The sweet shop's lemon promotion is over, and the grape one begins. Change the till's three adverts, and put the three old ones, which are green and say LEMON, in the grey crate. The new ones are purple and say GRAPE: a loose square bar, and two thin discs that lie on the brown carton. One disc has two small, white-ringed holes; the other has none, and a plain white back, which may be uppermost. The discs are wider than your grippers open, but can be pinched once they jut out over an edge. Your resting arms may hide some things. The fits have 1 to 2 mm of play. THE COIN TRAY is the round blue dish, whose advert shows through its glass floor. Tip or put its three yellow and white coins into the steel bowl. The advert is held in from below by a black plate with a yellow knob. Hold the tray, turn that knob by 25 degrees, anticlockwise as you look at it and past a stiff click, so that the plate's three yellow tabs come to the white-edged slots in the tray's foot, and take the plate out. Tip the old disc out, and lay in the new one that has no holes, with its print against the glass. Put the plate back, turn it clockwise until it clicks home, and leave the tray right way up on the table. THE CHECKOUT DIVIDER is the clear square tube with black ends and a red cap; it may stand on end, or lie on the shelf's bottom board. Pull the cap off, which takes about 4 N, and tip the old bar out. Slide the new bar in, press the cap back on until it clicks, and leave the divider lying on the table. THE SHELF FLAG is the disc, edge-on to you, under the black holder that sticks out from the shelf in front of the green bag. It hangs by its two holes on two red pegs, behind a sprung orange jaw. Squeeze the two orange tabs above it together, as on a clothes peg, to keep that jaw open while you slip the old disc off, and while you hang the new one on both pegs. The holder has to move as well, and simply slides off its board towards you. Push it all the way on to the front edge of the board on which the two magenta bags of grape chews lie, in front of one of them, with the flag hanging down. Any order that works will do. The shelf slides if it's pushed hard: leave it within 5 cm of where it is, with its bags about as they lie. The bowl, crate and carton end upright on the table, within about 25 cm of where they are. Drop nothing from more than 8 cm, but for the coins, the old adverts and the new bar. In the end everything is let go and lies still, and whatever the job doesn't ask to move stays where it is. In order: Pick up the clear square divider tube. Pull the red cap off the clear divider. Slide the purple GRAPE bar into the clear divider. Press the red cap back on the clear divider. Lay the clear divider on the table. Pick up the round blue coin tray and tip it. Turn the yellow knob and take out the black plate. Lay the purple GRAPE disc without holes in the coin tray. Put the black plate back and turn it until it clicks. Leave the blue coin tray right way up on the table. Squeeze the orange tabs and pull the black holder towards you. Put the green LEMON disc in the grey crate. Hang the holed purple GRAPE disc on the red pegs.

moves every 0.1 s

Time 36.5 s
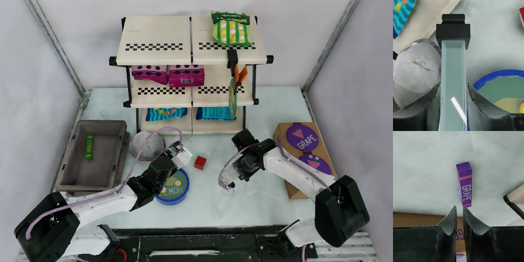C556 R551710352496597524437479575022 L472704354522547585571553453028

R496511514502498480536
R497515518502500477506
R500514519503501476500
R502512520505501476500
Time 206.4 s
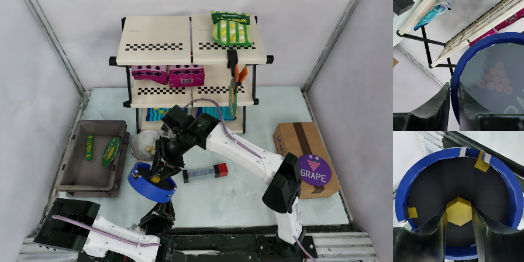C556 R467673323433571479573568499030 L477689313502527596427435520010

R501503499494504495490
R502503499491508492490
R503503499487511488490
R504501499486513486490
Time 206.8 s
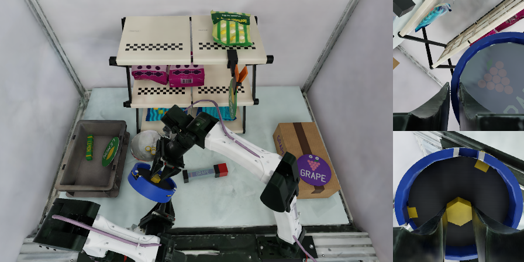C556 R467674323435573478576565493030 L477689313502528596427434520010

R504500499485515484490
R505499499485516484490 L501498500
R505499499489513487490 L501498500
R505498499491511489490
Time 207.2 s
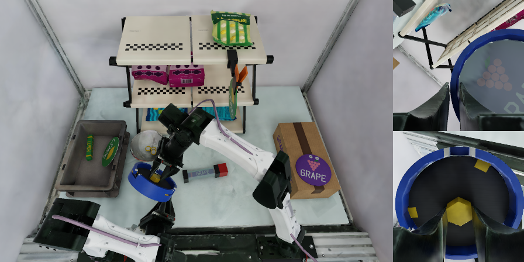C556 R467675323443579476582552476030 L477689313502528596427434520011

R505497497492509491490
R504496496493508493490
R504495496497503498490
R503495496501498502490
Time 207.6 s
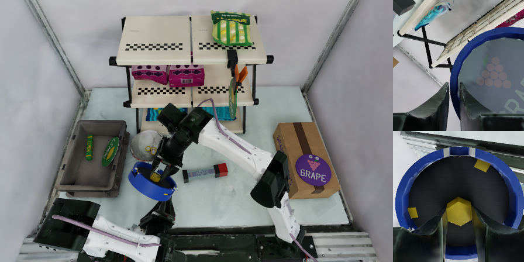C556 R467675324445580476583549473030 L477689313502527596427435520012

R503495495501498502490
R503495495
R503494495
R503494495 L500498500
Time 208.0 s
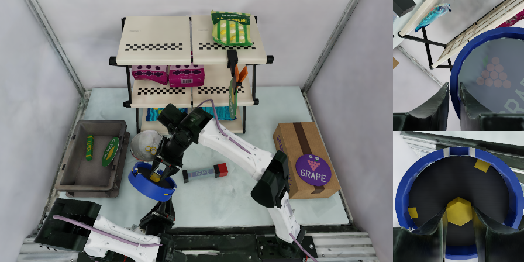C556 R467675324444580476582550473030 L477689313502528596427435520012

R503493495 L500498500
R503493495 L500498500
R504494496 L500498500
R503493495 L500498500
R503494496 L500498500
R504494496 L501498500
R504494496
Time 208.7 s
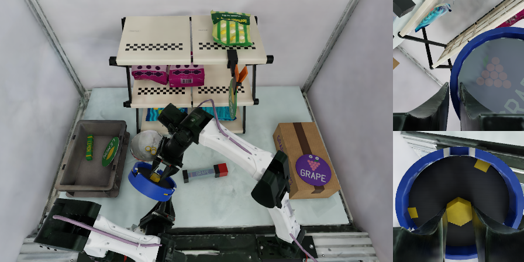C556 R467675324444579476582550473030 L477689313502527596428434520012

R504494495
R503495496
R503495496
R502497496
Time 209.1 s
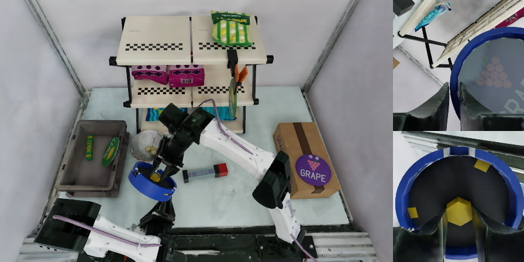C556 R467675324443579477582551473030 L477689313502527596428434520012

R502497497
R502497497
R502498497
R501498498
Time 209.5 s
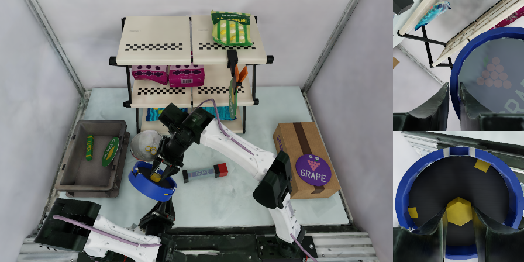C556 R467674324443579477582551474030 L477689313502526596428433520011

R501498498
R500499498 L499502500
R500499498 L499502500
L499502500
L499502500
L499502500
L499502500
L499502500
R500499499500500500520 L499502500
R500499499500500500520 L499502500
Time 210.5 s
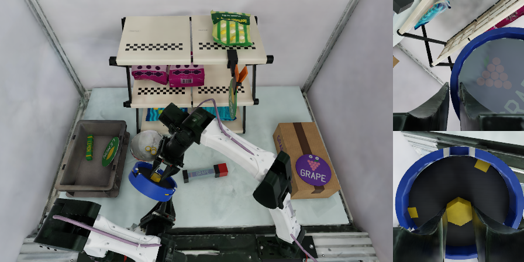C556 R468674323443579477582551474030 L477688313503526597428434520011

R500499499500500500519 L499502500
R499500505 L499501500
R499501507503501501500 L498501500
R498501508503501501500 L498501500
R498501507503501501500
R498501507503501501500 L498501501
R498501507503501501500 L498501500
R507493516503501501500 L499501500
R516485525503500501500
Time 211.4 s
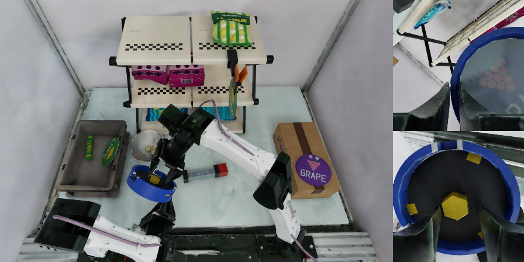C556 R469672321444579474583550474049 L477688313503526596427434520010

R523478532503500500500
R534488524505497497500
R544509511504494492500
R543523497503492488500
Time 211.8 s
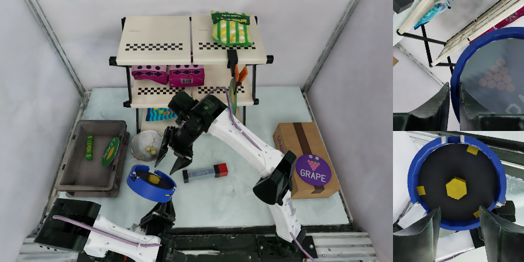C556 R476667326445580476583551477049 L477688313502526596427434520010

R545518489506491489500 L498498502499497495491
R546508488511490492500 L497496505499495490491
R550507486513489492500 L496493506499493486491
R538505493511492494500 L498494505499494488491
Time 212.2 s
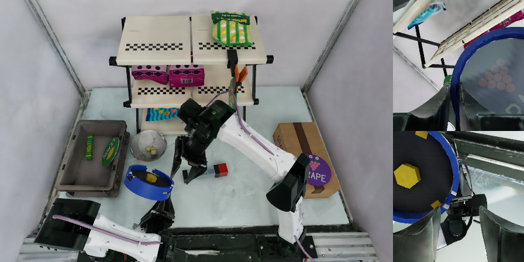C556 R488670320453585475589545488049 L476687315500526597422440516010

R538511496511492493500 L499493504500494487491
R539517498510491492500 L499492504500494486491
R547522495510490489500 L498492506500493484491
R536514501509492493500 L499494504500495488491
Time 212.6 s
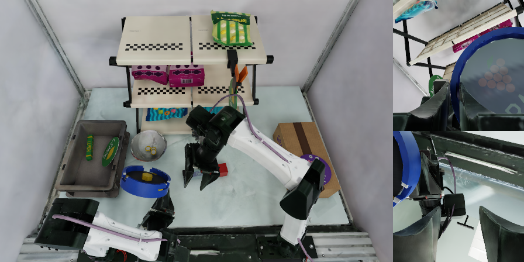C556 R498673315461589477592540499049 L475685316497526596413451511010

R538512501509492493500 L498494504501495488491
R542513501509492492500 L499493503501495487491
R551518499508491490500 L498492504501494484491
R541514503507493492500 L499494503501496488491
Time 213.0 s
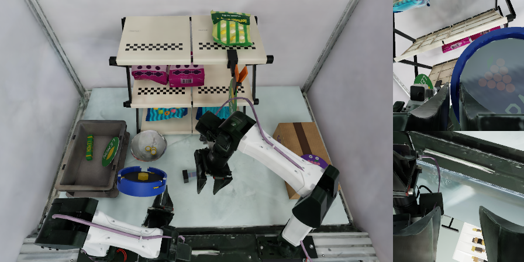C556 R509675313467592479593536509049 L474684317495526596407463505010

R542512504507492492500 L499494503501496488491
R544514504507491491500 L499494503502495487491
R553518502506490490500 L498492504502494484491
R543513503505492491500 L499493503502496488491
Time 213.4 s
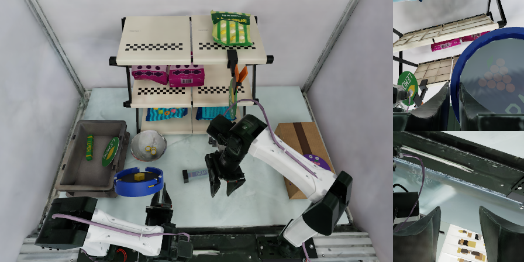C556 R519678312472594482593531518049 L472682318493527596403477499010

R544511504505492492500 L499495503502496489491
R546512504505491492500 L499495503502496488491
R554516503505490491500 L498493503502495485491
R544512504504493492500 L500494502502497489491
